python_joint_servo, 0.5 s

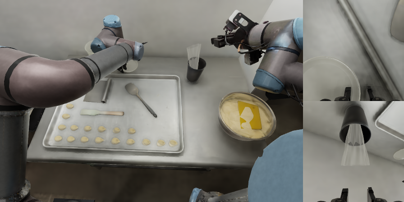R joints 67 -85 112 -155 -50 -37, 662 -252 319, 70 41 -59, -50 87 1, 30. L joints 72 -44 70 -116 -91 -77, 761 197 20, 0 0 -100, -87 50 0, 25. Camera 87 -8 752, 53 3 -85, 4 -100 -1
right.servo_j([1.173, -1.491, 1.956, -2.709, -0.874, -0.651])
right.gripper.move(0.030)
left.servo_j([1.254, -0.767, 1.230, -2.028, -1.582, -1.350])
left.gripper.move(0.025)

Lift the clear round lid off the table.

left.servo_j([1.254, -0.762, 1.234, -2.037, -1.582, -1.350])
left.gripper.move(0.000)
